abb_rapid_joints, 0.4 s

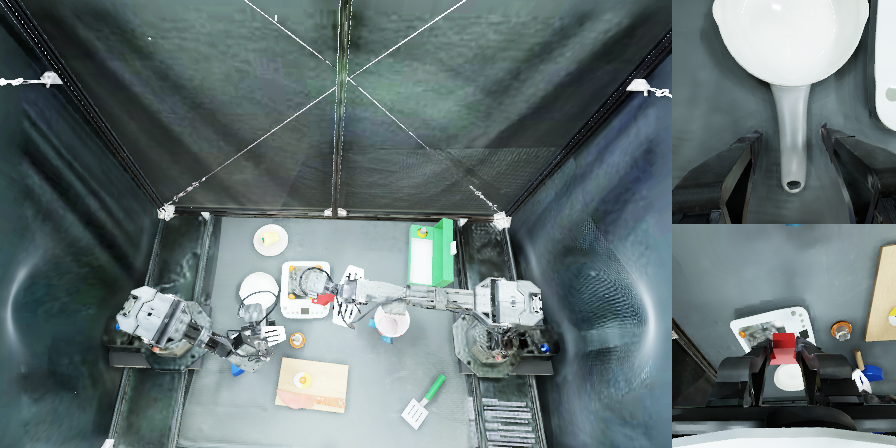R joints -7 10 -2 -9 69 12, 79 -24 190, 18 19 -96, -95 28 -12, 22. L joints -18 12 43 38 63 -147, 44 219 25, 62 12 -78, 20 -98 1, 44. Camera -206 16 1263, 43 -2 -90, 2 -100 3
T_ROB_R: MoveAbsJ [-6.6,9.7,-1.7,-8.9,68.6,11.6], vmax, fine, tool0;
T_ROB_R: g_MoveTo 21.8;
T_ROB_L: MoveAbsJ [-17.7,11.6,43.5,38.4,62.5,-147.1], vmax, fine, tool0;
T_ROB_L: g_MoveTo 43.9;

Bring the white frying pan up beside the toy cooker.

T_ROB_R: MoveAbsJ [-13.3,15.1,0.2,0.6,57.2,-2.5], vmax, fine, tool0;
T_ROB_R: g_MoveTo 0.0;
T_ROB_L: MoveAbsJ [-20.7,16.2,41.0,41.3,68.4,-151.2], vmax, fine, tool0;
T_ROB_L: g_MoveTo 44.2;
